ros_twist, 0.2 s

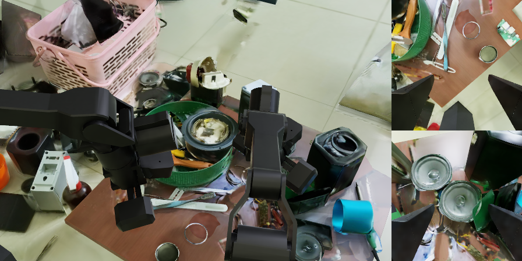R 518 -155 66, 49 -15 -86, -27 -96 2, 86. L 253 31 132, 17 -7 -98, -70 -71 -7, 86. Camera -63 -294 769, 59 37 -72, 53 -85 0

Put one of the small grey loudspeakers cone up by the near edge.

right_twist: {linear: {x: 0.000, y: 0.000, z: 0.000}, angular: {x: 0.00, y: 0.00, z: 0.00}}
right_gripper: {position: 0.086}
left_twist: {linear: {x: 0.053, y: 0.173, z: 0.139}, angular: {x: -0.18, y: -0.37, z: 0.48}}
left_gripper: {position: 0.086}
